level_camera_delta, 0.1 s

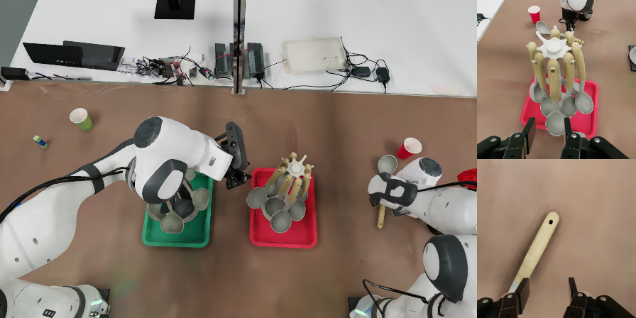R 579 1195 365, -2 100 -1, -97 -2 -24, 50. L 33 820 342, 58 81 11, 15 2 -99, 37. Camera 1267, 1 91 42, 100 -2 0

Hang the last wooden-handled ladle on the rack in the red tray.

R522503497501539497501 L500500500500500500501
